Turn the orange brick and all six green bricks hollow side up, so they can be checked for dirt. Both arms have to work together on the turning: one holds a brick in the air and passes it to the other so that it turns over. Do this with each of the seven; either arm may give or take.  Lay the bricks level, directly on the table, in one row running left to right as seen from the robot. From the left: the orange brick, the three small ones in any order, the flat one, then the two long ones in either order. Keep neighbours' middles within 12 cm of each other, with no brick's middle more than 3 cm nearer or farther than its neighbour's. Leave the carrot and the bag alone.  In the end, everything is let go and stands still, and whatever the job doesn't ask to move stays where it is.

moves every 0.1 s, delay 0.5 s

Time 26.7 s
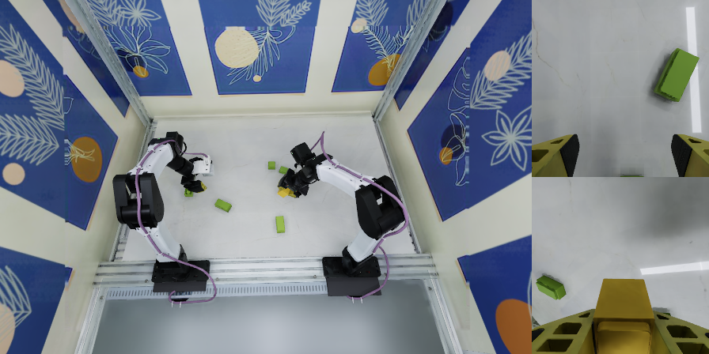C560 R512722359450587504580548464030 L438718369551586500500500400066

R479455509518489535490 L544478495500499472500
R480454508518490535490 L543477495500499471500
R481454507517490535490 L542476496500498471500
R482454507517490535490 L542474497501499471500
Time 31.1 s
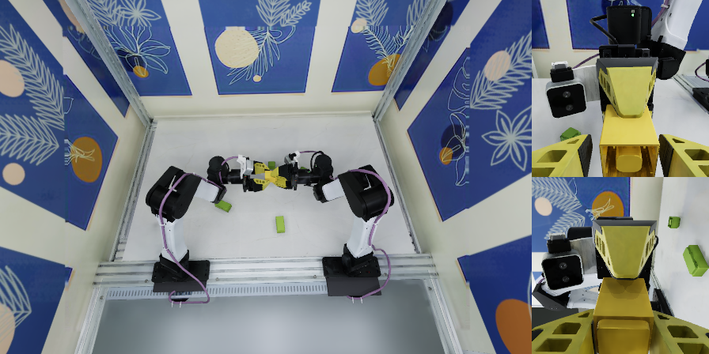C560 R499700363400501499501600499030 L501700364600500499499498400039

hold
hold
hold
hold
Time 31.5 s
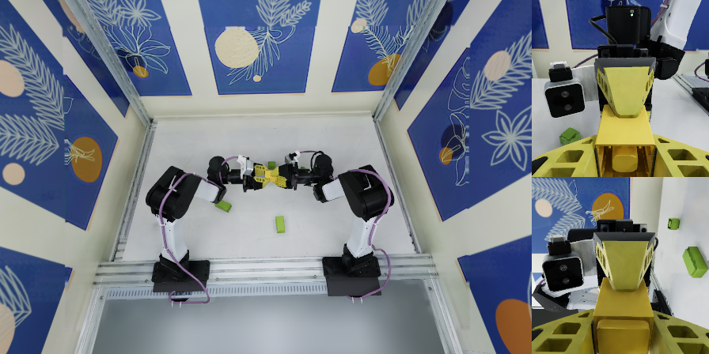C560 R499700364400501499501600499030 L501700364600500499499498400030

hold
R499499499499500500525
R500499499499500500525
R500499500499500500521
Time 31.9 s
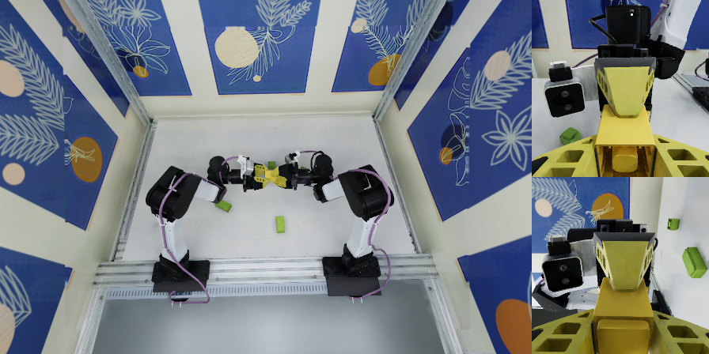C560 R499700364400501499501600499030 L501701364600500499499498400030

L499496499
L499495499
L499495499
R502498500 L497495499
